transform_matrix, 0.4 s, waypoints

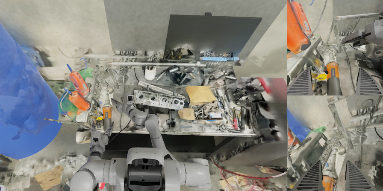R 525 202 193, 68 52 -52, 38 -85 -36, 65. L 342 271 188, 94 2 -35, 2 -100 -2, 119. Camera -110 16 1275, 53 0 -85, 3 -100 2
right matrix: 0.632 0.379 0.676 0.525 -0.050 -0.851 0.523 0.202 0.774 -0.364 -0.518 0.193; gripper: 0.065
left matrix: 0.354 0.017 0.935 0.342 -0.013 -1.000 0.023 0.271 0.935 -0.020 -0.353 0.188; gripper: 0.119

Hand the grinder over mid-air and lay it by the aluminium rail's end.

right matrix: 0.758 0.132 0.639 0.540 -0.159 -0.913 0.376 0.255 0.633 -0.386 -0.671 0.130; gripper: 0.060
